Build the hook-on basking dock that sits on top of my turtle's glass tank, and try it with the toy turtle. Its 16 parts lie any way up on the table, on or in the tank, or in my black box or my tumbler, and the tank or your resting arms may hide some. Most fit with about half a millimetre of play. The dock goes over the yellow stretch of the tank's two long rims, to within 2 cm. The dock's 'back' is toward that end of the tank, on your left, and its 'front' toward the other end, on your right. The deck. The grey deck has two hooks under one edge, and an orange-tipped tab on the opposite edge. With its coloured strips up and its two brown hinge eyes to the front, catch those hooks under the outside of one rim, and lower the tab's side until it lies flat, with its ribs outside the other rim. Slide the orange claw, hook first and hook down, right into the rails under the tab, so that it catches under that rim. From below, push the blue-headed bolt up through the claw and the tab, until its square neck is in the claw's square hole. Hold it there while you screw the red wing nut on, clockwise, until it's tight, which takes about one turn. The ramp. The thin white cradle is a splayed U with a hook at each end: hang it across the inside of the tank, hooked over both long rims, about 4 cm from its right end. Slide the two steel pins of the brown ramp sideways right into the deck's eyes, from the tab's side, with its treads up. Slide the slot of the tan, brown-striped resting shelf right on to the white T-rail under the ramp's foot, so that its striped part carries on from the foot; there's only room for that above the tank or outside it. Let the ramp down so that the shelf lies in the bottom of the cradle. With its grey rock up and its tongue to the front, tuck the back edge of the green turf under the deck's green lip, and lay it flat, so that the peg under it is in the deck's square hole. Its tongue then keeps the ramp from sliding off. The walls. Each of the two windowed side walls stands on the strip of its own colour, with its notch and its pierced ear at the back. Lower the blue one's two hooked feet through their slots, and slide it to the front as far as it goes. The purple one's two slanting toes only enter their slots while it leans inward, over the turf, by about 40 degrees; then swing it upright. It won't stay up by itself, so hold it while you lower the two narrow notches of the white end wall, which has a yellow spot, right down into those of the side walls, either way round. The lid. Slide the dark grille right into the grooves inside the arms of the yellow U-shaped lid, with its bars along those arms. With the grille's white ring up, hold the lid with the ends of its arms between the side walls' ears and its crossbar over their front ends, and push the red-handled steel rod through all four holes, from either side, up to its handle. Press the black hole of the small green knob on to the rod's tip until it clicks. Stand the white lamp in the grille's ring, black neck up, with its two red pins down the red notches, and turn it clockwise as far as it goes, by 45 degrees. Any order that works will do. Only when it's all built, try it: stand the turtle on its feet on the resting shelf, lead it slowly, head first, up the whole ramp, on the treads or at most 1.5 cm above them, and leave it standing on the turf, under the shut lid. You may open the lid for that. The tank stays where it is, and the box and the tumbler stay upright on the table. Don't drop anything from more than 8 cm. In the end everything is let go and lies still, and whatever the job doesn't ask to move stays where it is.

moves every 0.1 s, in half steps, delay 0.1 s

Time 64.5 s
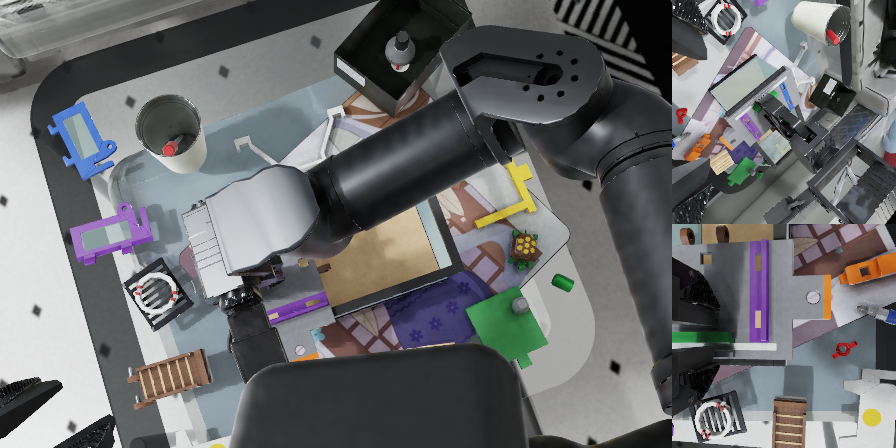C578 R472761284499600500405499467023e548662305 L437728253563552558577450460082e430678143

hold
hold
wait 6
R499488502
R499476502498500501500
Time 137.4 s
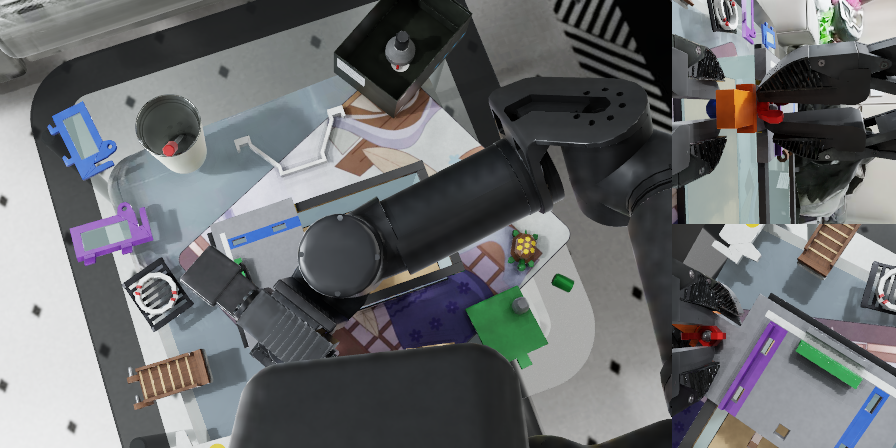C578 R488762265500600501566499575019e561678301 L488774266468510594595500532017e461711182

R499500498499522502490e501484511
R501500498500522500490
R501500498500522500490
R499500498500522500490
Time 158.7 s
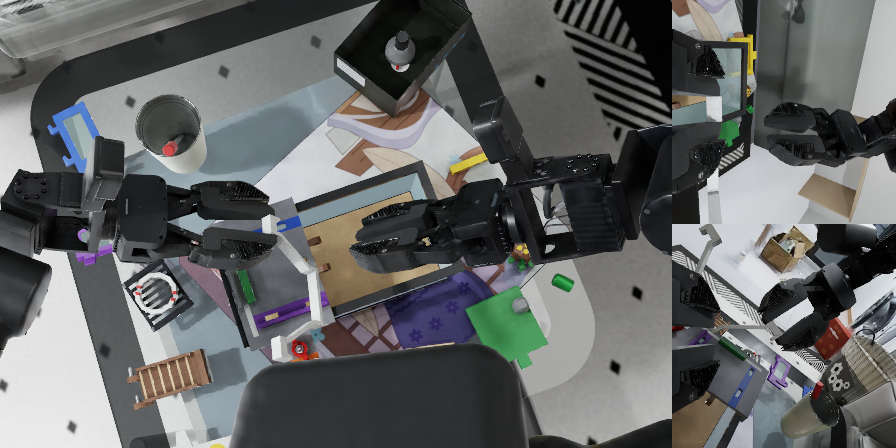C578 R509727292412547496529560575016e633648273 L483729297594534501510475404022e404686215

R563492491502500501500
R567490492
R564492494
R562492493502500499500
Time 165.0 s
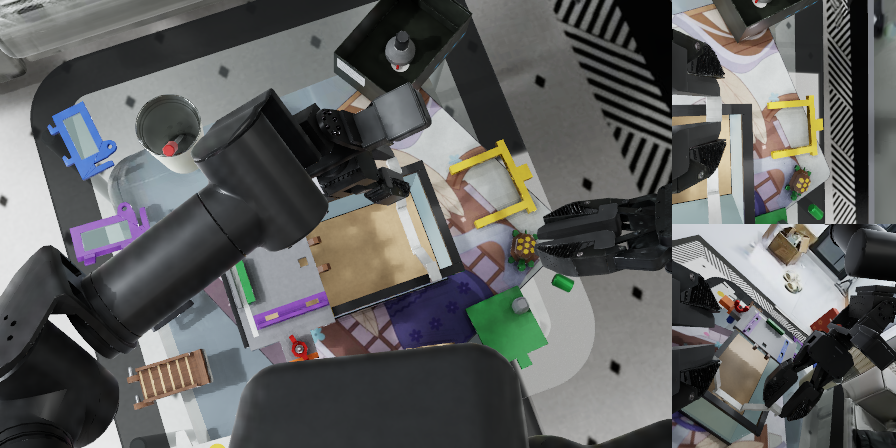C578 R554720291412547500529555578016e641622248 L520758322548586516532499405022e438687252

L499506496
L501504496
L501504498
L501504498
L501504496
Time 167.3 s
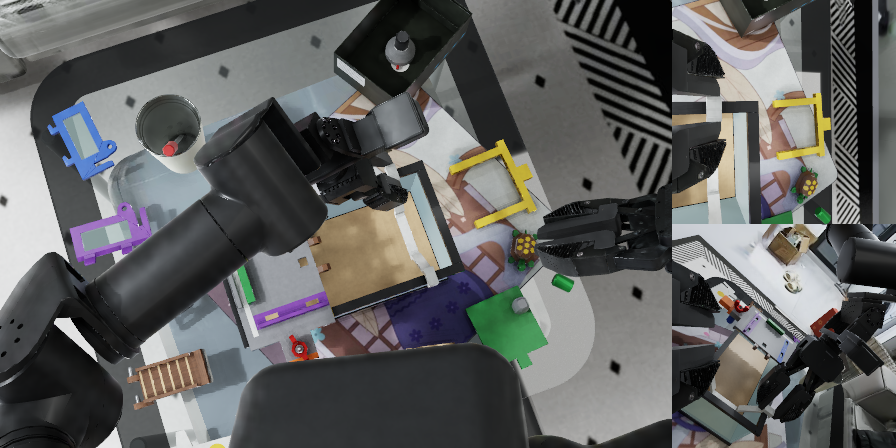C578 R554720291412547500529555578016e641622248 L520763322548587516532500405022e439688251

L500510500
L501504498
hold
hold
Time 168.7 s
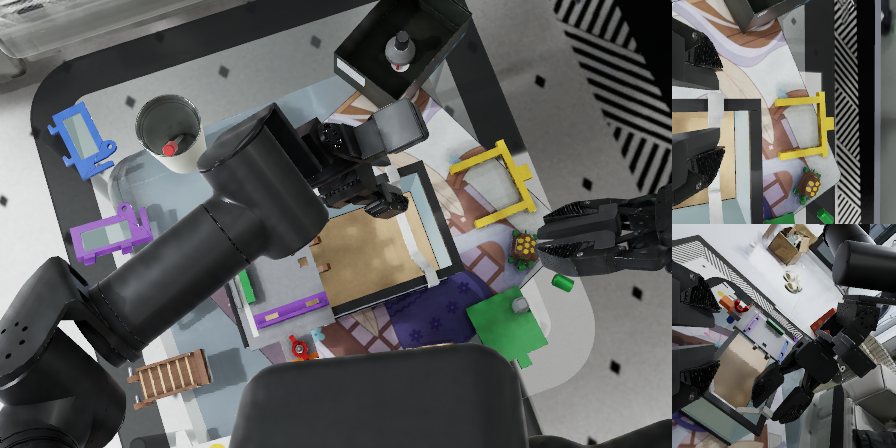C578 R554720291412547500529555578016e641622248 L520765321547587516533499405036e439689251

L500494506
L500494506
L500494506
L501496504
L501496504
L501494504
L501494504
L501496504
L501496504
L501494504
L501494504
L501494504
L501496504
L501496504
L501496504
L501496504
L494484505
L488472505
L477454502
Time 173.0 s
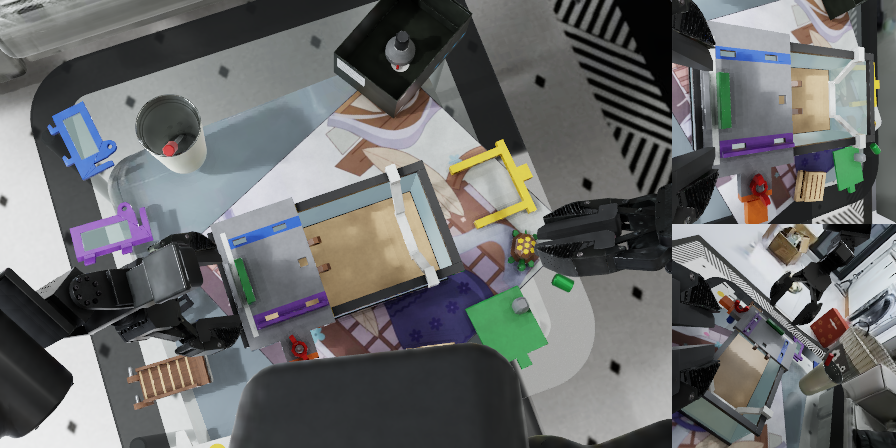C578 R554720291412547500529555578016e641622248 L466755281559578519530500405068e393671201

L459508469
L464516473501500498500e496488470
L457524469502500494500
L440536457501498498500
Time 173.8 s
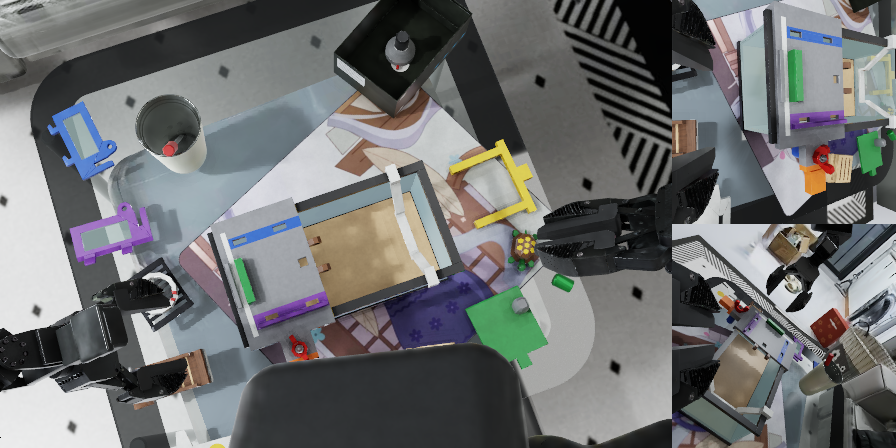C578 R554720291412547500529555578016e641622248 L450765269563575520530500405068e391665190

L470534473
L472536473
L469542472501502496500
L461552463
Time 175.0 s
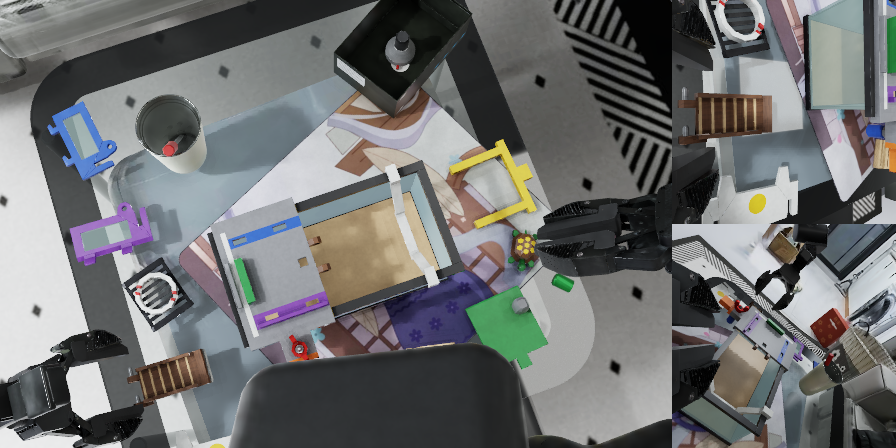C578 R554720291412547500529555578016e641622248 L435782257566572520530499405068e394672189

L493512490
L493512490501502498500
L492512491
L495508494
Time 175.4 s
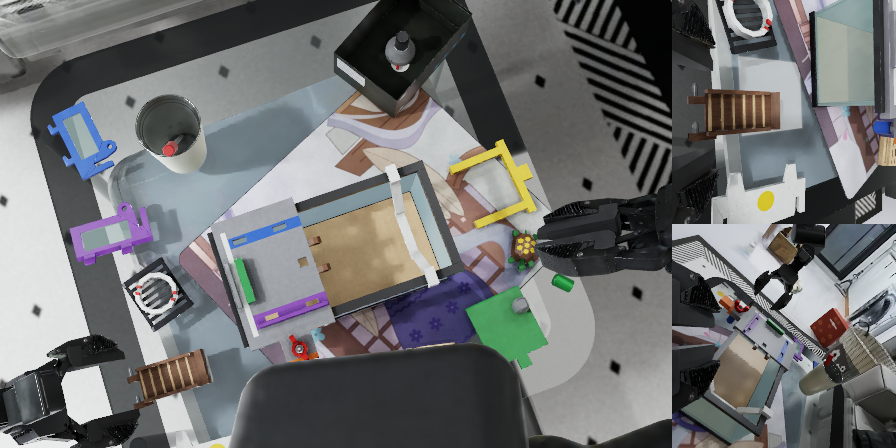C578 R554720291412547500529555578016e641622248 L433784256567572520530500405068e395674190

L499502496
hold
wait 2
L515516500
L528532504
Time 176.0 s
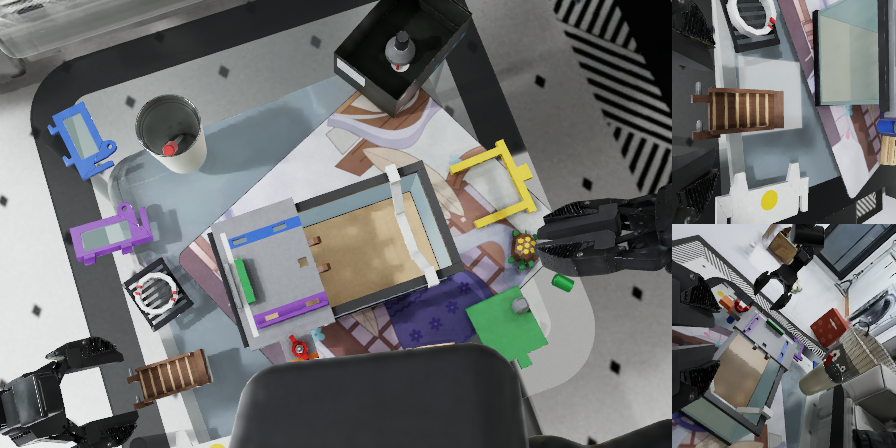C578 R554720291412547500529555578016e641622248 L434785256566572520529500404068e396675190

L532530505
L520522504
L513518506
L513518504
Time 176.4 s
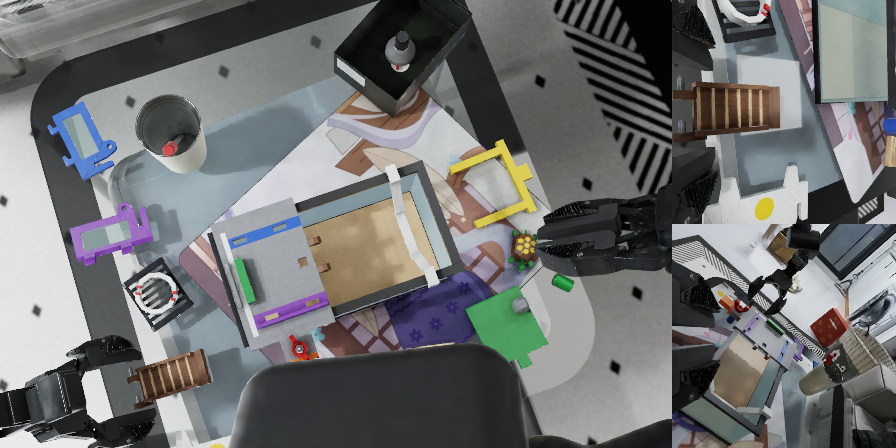C578 R554720291412547500529555578016e641622248 L439790256567572520529499404068e398679192

L510510503
L502504501
L499502502499500502460
L499502502499500502460
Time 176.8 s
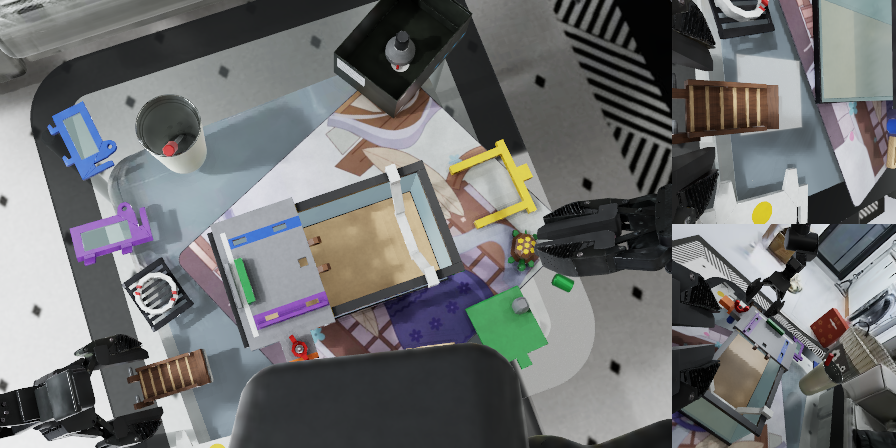C578 R554720291412547500529555578016e641622248 L440792257567572520529499404061e398680192

L499500502500500500460
L498500501500500500460
L498500501500500500460
L499500502500500500460
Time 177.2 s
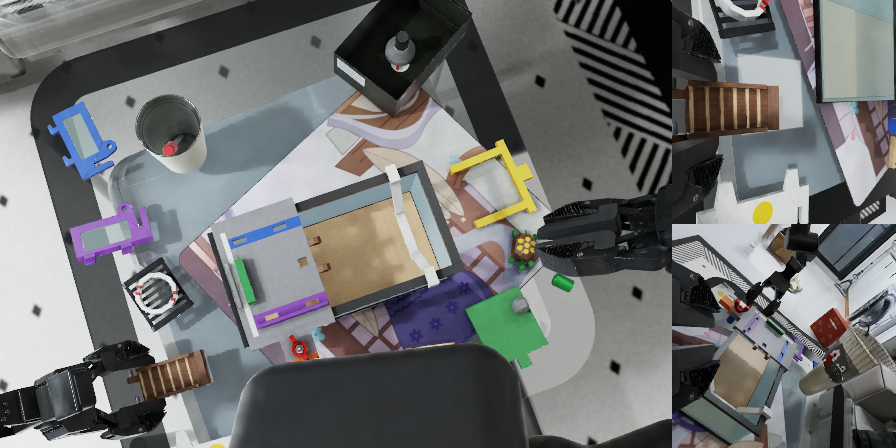C578 R554720291412547500529555578016e641622248 L440792257567572520529499404048e398679192

L499482502
L499464502
L498456501
L497456503
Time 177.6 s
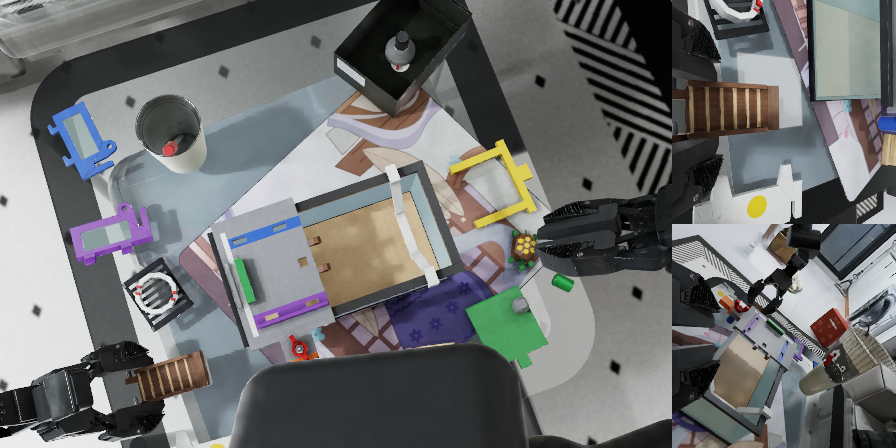C578 R554720291412547500529555578016e641622248 L440786256567572519529499404048e396676191

L498472506
L498490506
L498498506
L498498506
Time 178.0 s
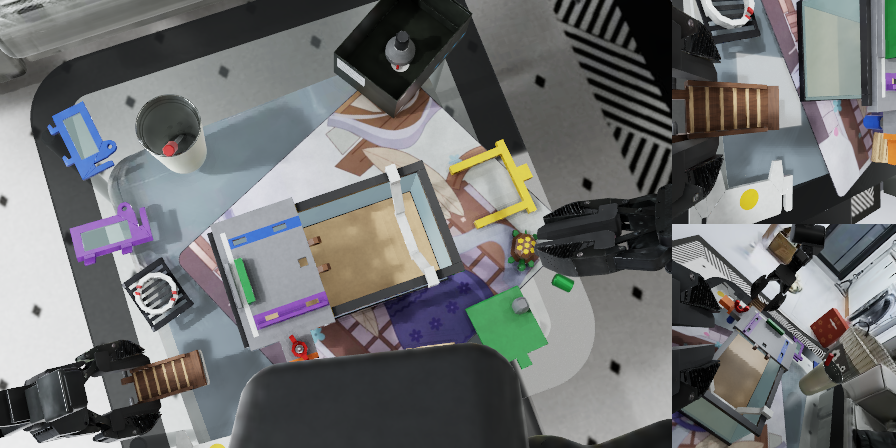C578 R554720291412547500529555578016e641622248 L440783256567572519529499404048e394673189

L498498506
L498498506
L498498506
L498498506
L499498504
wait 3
R495526490508494500540 L508472509
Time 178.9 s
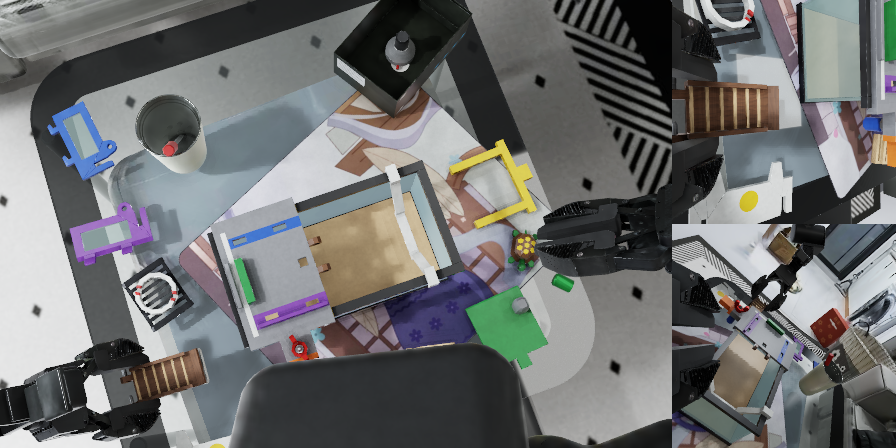C578 R554720291412547500529555578016e641623249 L440783257567572520529499404048e394671189

R488550478515490500540 L514444515502498501490
R486562471512490501540 L517428520
R494538484506496500538 L510456509
R496540484506494500526 L512456510504500501490
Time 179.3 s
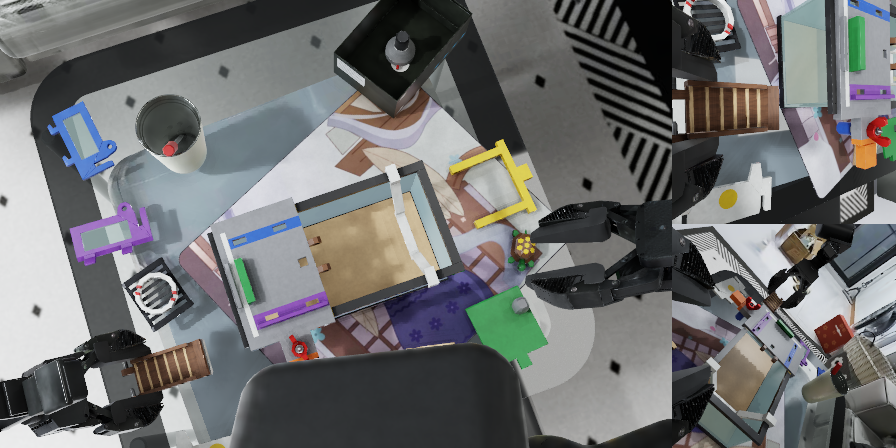C578 R551730286412547498524548584064e641630253 L443772260566572521530500405048e391665187

R492552479513490500516 L516444511
R488564471513490500506 L520430518
R494540484506494500500 L511458514
R495540482508494500500 L511456512502500501490
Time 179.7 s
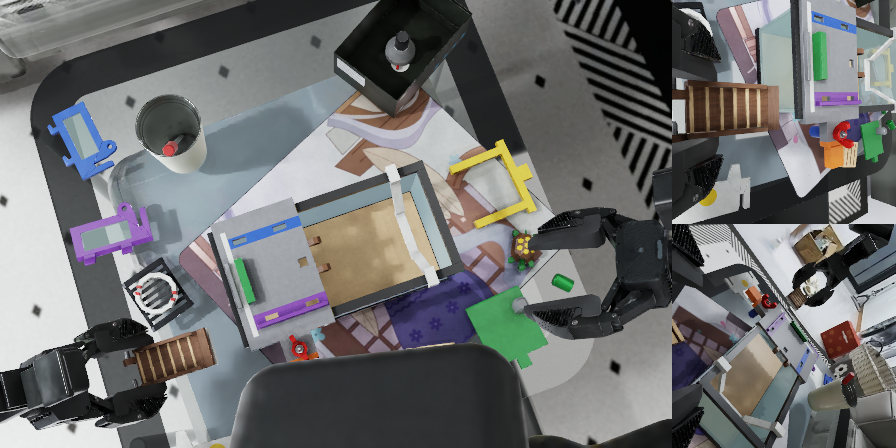C578 R549739282412547496518541589081e640637259 L446762262566572522530502405048e389658185

R490552478515492500500 L516444511
R488562469513490500500 L519428520504500501490
R496540484507494498500 L511456512
R494540484507494498500 L518462518504500501490
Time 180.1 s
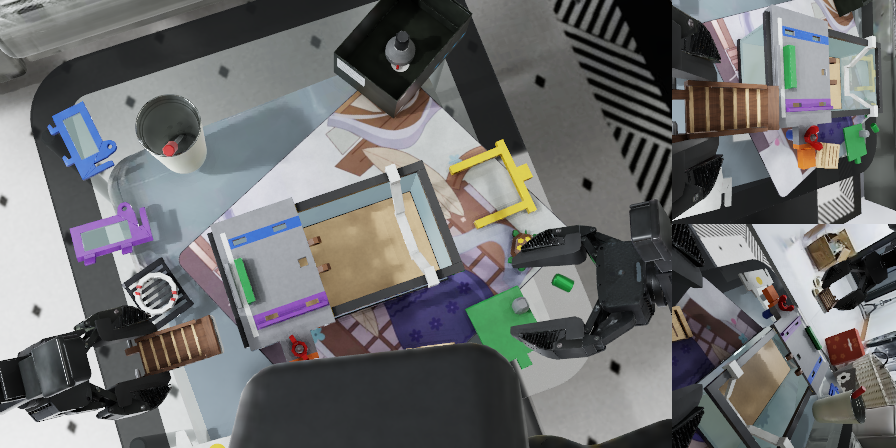C578 R547748278412547495513533594081e638646264 L449751265565572523531503405048e388653184

R490554478513490500500 L528456525
R486564469515488500500 L536442533504500499490
R491566472515488498500 L543458540
R491564472513488500500 L550476544504500501490
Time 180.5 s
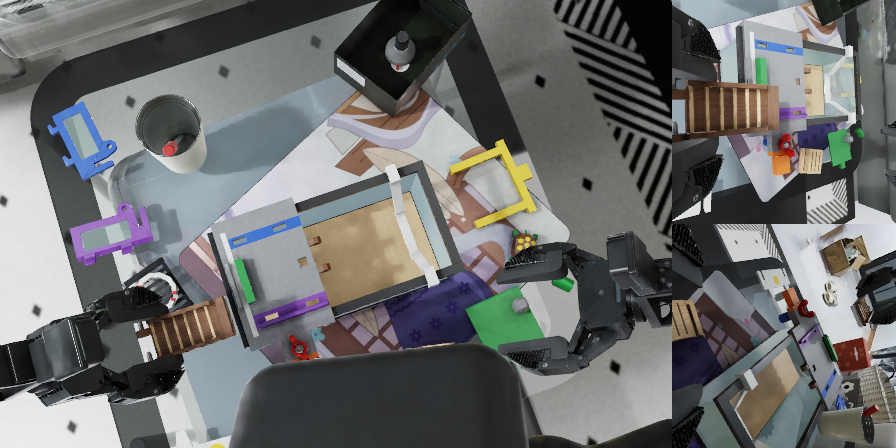C578 R544760273412548493505522597081e634655268 L455743271564572525532504405048e388653186

R491564474515490500500 L559482548
R496540484509494498500 L535488529
R495538482507494498500e489534495 L537492532504500499490
R491552481513490500500e481548492 L545500540
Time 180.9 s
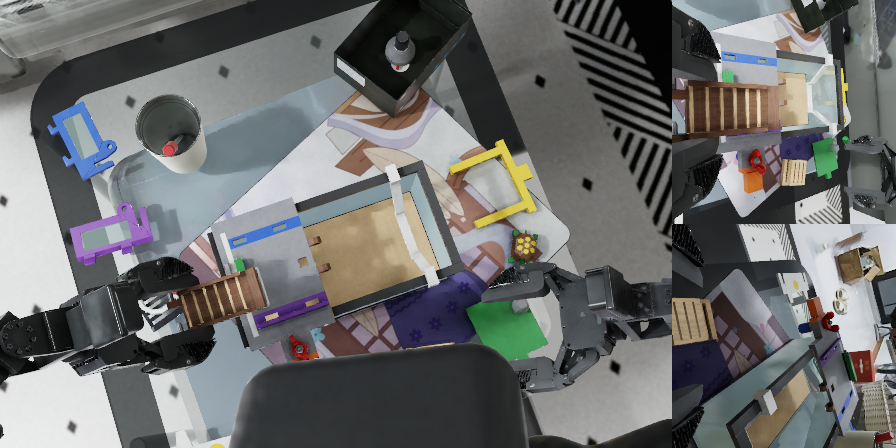C578 R542769269413549492499514599081e630665270 L464741278564572526532505406048e389660191

R486558475513490500500 L557496546e521564535
R495540488509496498500 L537496532e517546522
R496530491508496500500 L531496524502498501490
R495532490508494500500 L527500522
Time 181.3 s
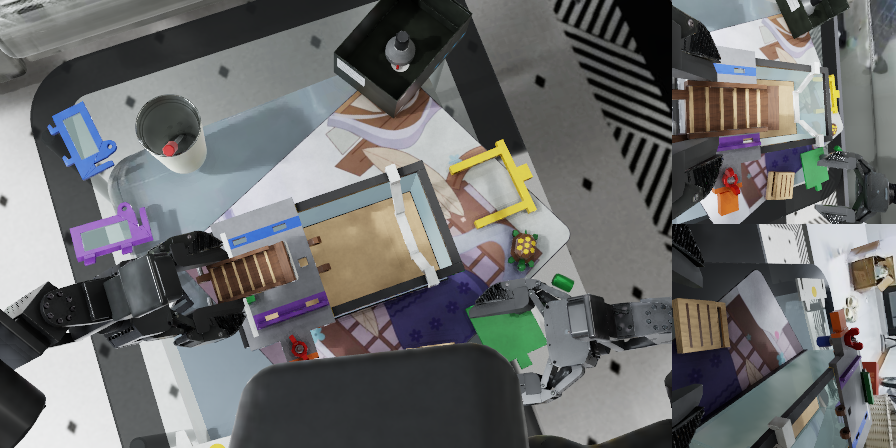C578 R540778265413549491493507600081e626672269 L472741285564572527533506406048e392669197

R493530488506494500500 L531496524
R496524493506496500500 L522500517
R497520495 L517502513502502501490
R497516495504498501500 L514502510
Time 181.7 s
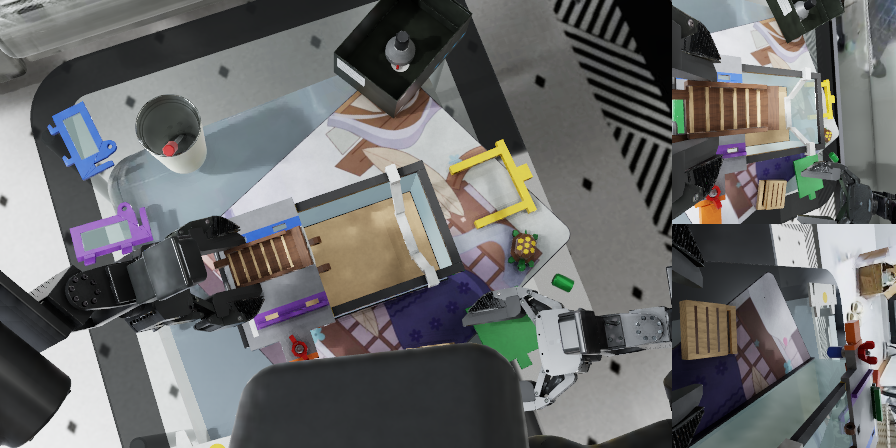C578 R539783263414549490490503599081e624677269 L477740289564572528533508406048e394673201

R497514495 L512502508
R497514495504498499500 L512504510
R497512495 L512504510
R497512497502498499500 L512502508
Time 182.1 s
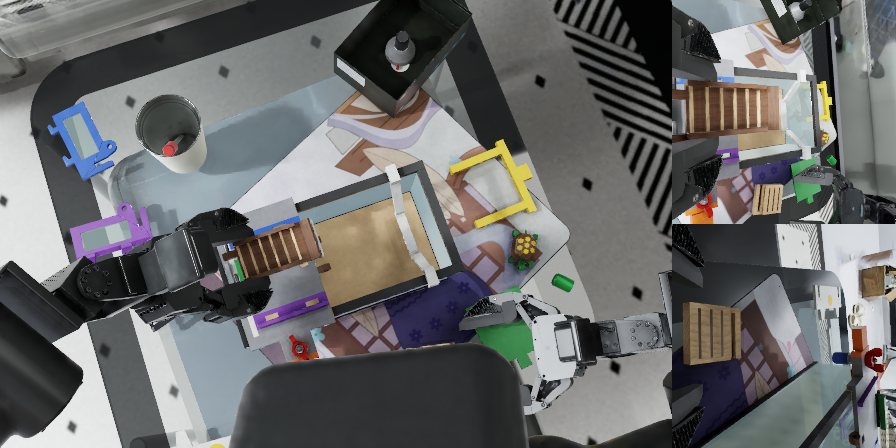C578 R538786261414550490489501599081e622679269 L480740291564572528532508406048e395675203

R498508499 L505502504
R499504502
L500504500
hold
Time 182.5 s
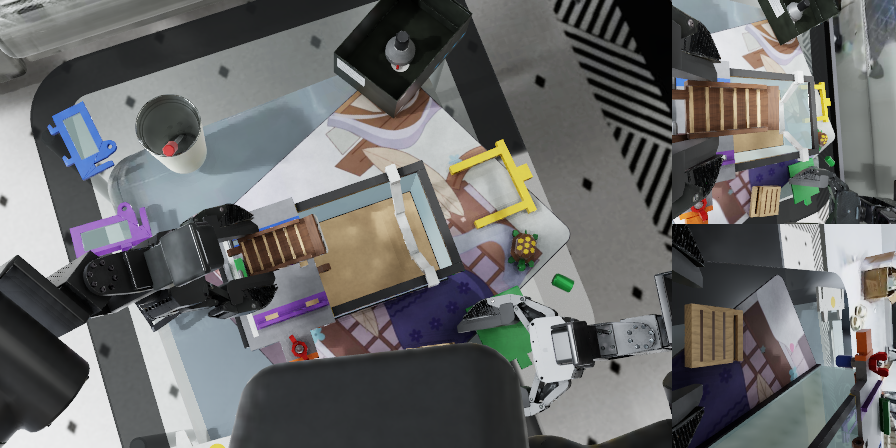C578 R538787261414550490488500599081e621680269 L480740292564572528532508406048e396676204

hold
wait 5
R482510497
R462520493
R462518493
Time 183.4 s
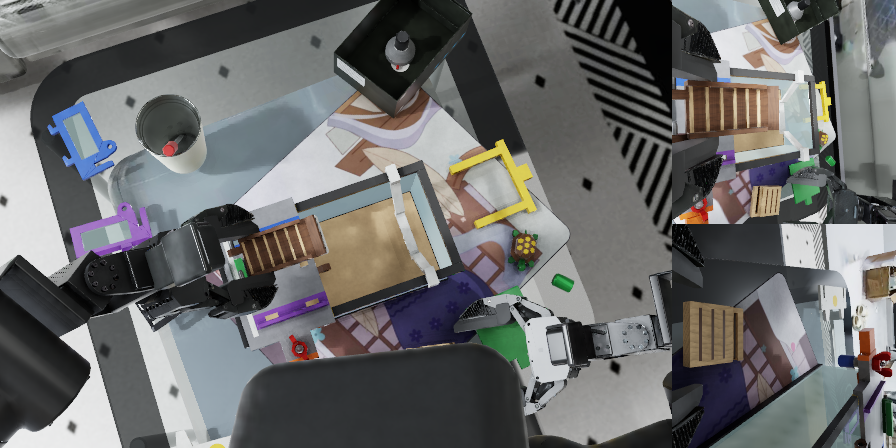C578 R534789261414550490488500599081e620681269 L480740292564572528532508406048e396676204

R478514498
R485514500
R482512497
R490508499
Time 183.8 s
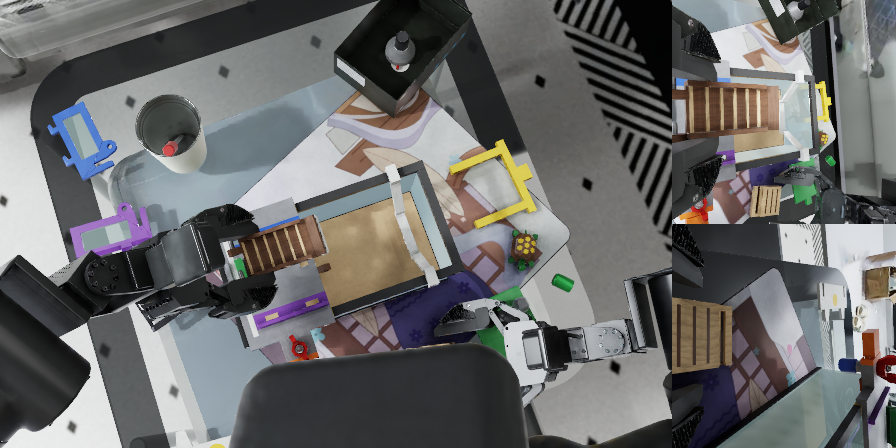C578 R530791260414550490488500599081e617685269 L480740292564572528532508406048e396676204

hold
R502502501500500500460
R500500500500500500460
R501498498500500500460
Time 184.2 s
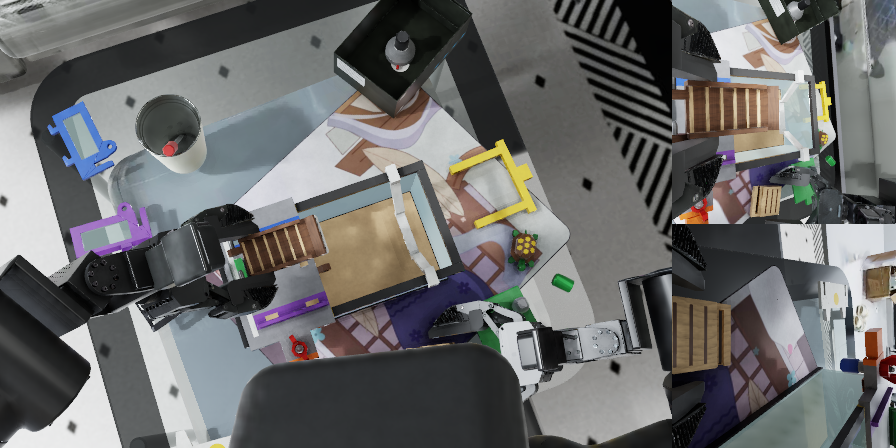C578 R529792260414550490488499599062e616685269 L480740292564572528532508406048e396676204

R501498498500500500460
R501498498499500502460
R498498499499500502460
R501500498500500500460
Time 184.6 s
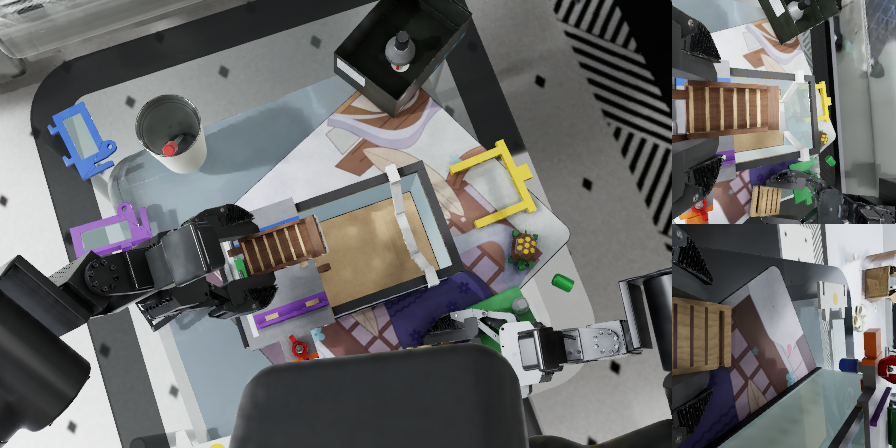C578 R529792260414550490488499599060e617685269 L480740292564572528532508406048e396676204

R501482498
R501464498
R498454501
R494452498
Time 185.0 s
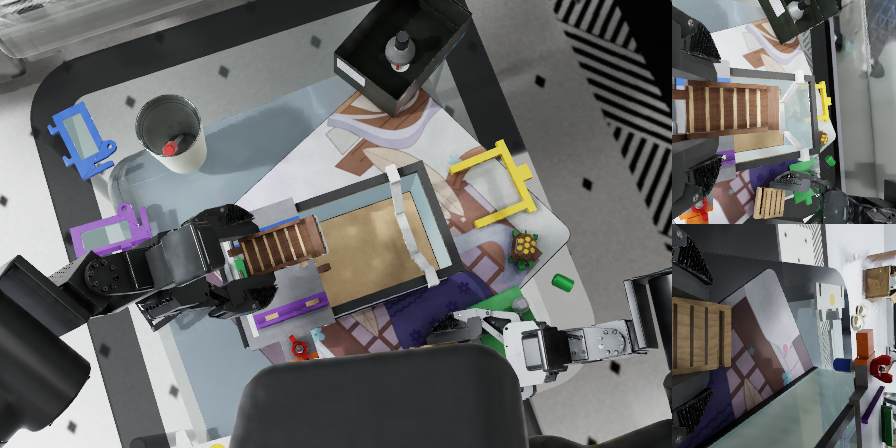C578 R530787260414550490488499599060e619682270 L480740292564572528532508406048e396676204

R494470498
R494486498
R498496499
hold
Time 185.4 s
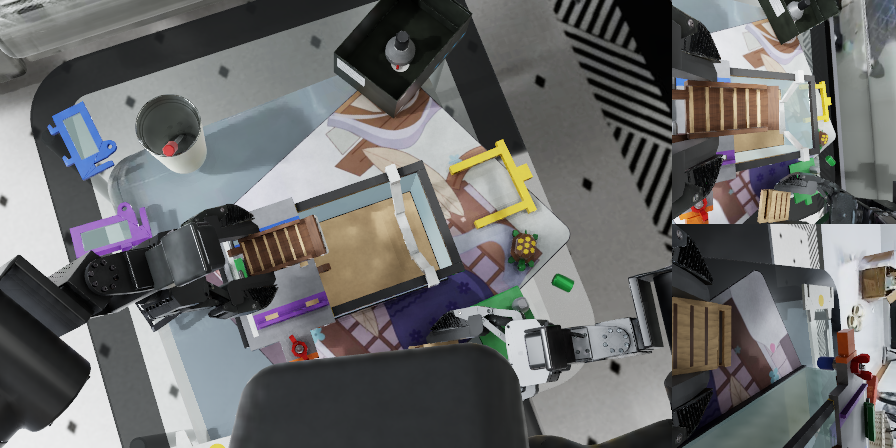C578 R529783260414550490488499599060e623677270 L480740292564572528532508406048e396676205

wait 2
R496470501499498496490 L499486498496504505490
R489440501500498492490 L499472496493508510490
R480420505502500492490 L502460501492510512490
R479440500 L501470502495508509490
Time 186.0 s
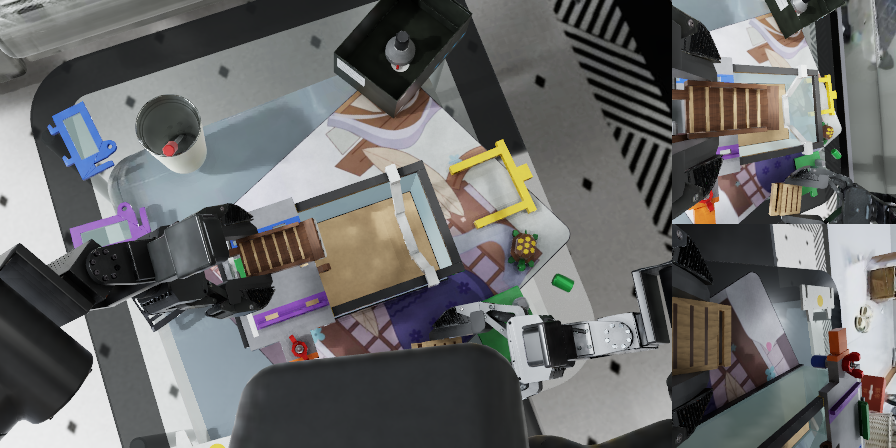C578 R529775261417555490487499599060e627669271 L480736290560577521527504404048e396675209

R481440501501498496490 L501470504495508509490
R487434502500498492490 L499470498492510512490
R480420505502498492490 L501460502492510514490
R480440503 L499472502495506509490
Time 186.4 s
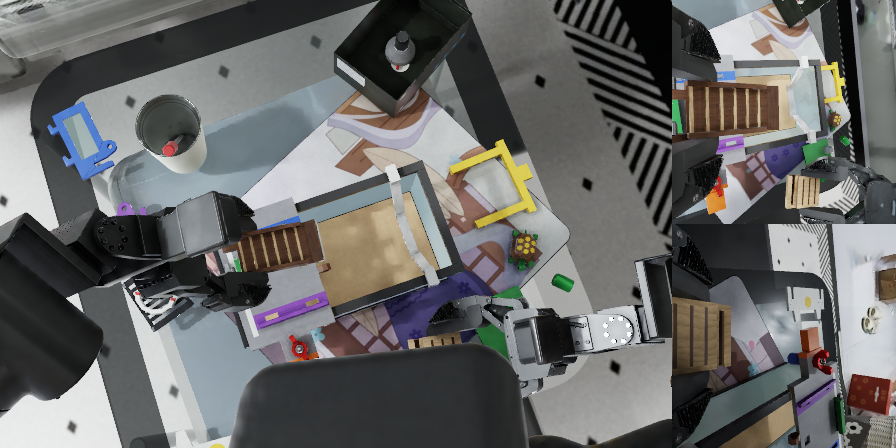C578 R527763261421560490486499599060e632659270 L479731290555583512521500402048e396674216

R480440503501498496490 L503484505
R487436502500498492490
R480420505502498492490
R485440502
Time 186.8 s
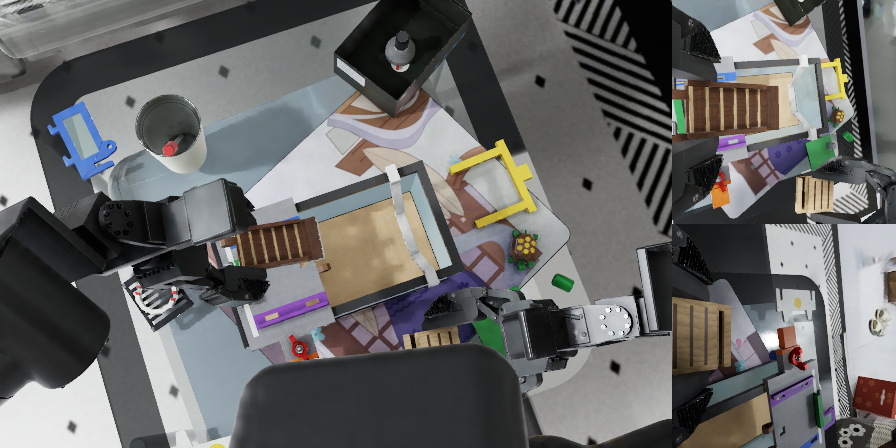C578 R525751262425565489485499599060e635650268 L480729291554583512520501402048e396672219

R480442503501498496490
R480438505501498490490
R471422508505496491490
R478444504504496495490
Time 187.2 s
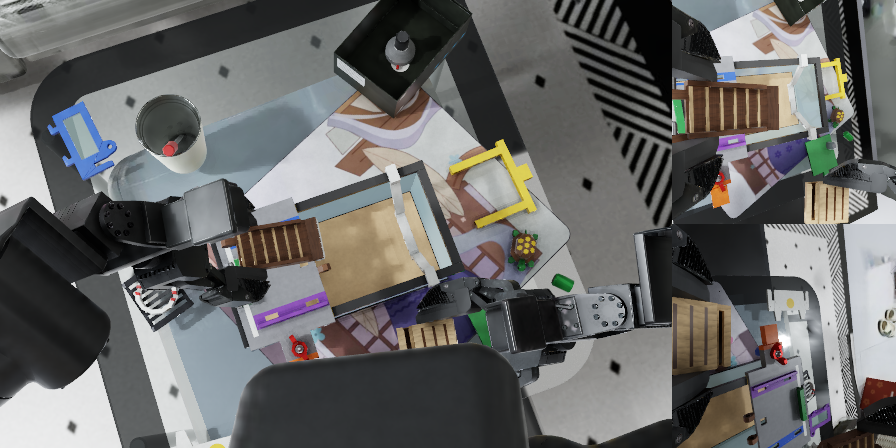C578 R522739263429570489484499599060e636646268 L480729291554583512520501402048e396672219

R461462512504496495490
R444472519503498490490
R429462523505496491490
R455474518504496495490
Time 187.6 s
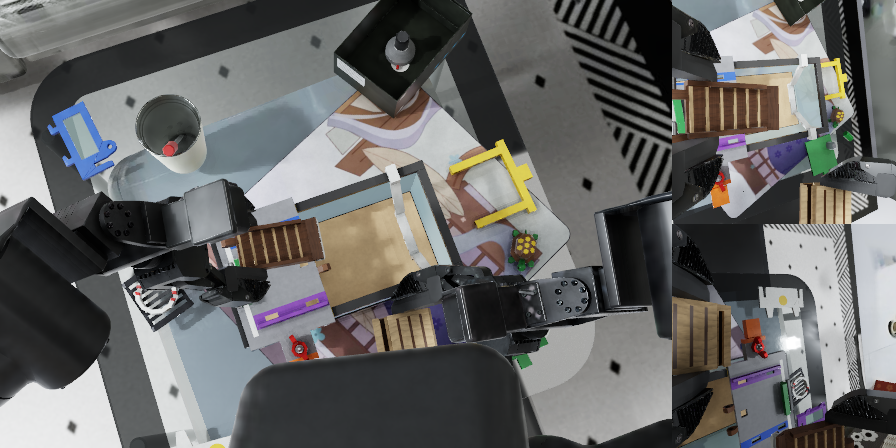C578 R513733265435575488483501599060e631650275 L480729291554583512520501402048e396672219

R457484525507496496490e459544542
R457498525502498492490e449552547
R450494527503498497490
R463500527
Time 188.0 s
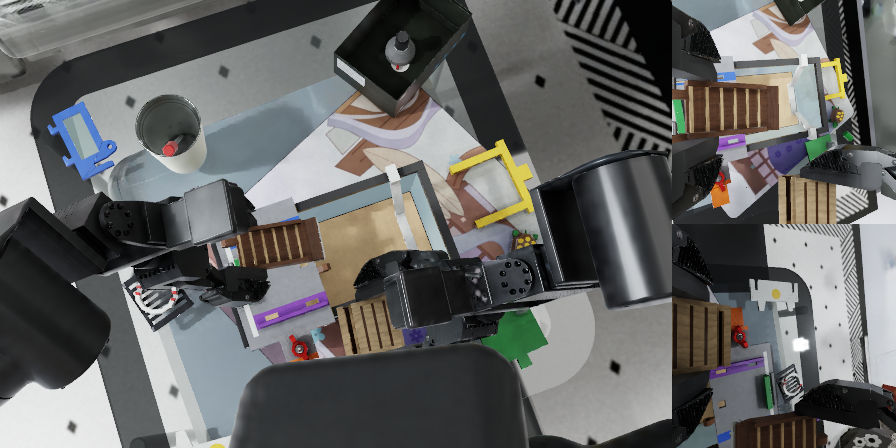C578 R504731269438578488480499598060e622659285 L480729291554583512520501402048e396672219

R474498517501500498490
R486500519
R493500525
R496500522
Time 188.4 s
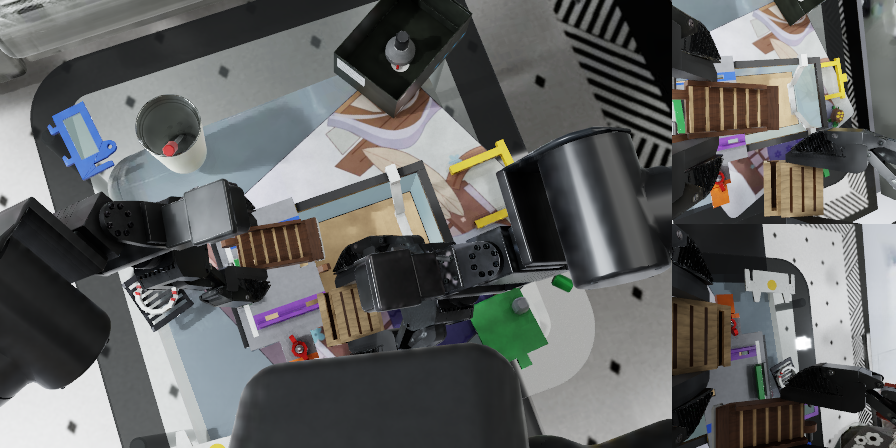C578 R501731273439578488480499598060e617662289 L480729291554583512520501402048e396672219

R495498517
R493498517
R493500517
R495500517
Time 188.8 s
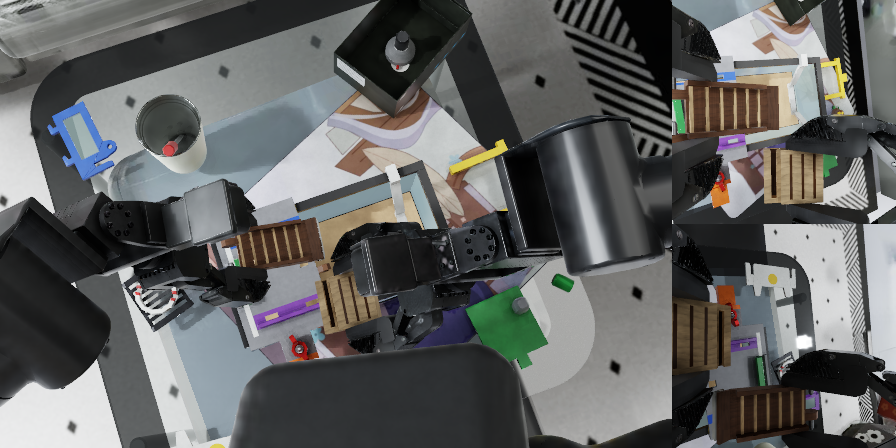C578 R500731276439578488480499598060e616661289 L480729291554583512520501402048e396672219

R497498512
R498498506
hold
hold
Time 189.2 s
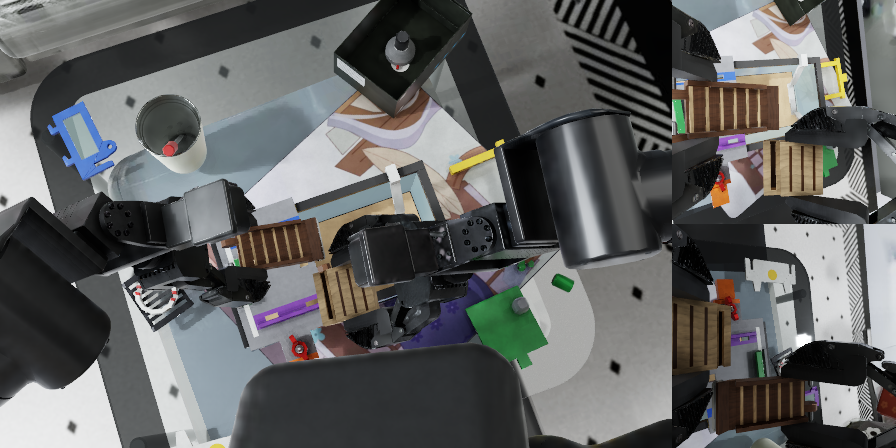C578 R499731277439578489480499598060e616661290 L480729291554583512520501402048e396672219

hold
R498500508501500498490
R496498515
R496498513502498499490
R499500512
R499500512
